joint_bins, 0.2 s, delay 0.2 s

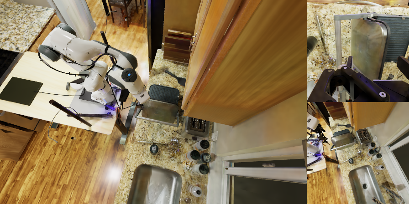R joints -4 -32 -16 -137 0 110 -20, 390 -124 446, 11 11 -99, -4 99 11, 77. Camera 542 -507 1355, -9 39 -92, 98 22 0

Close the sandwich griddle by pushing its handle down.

128 139 121 130 133 133 120 208
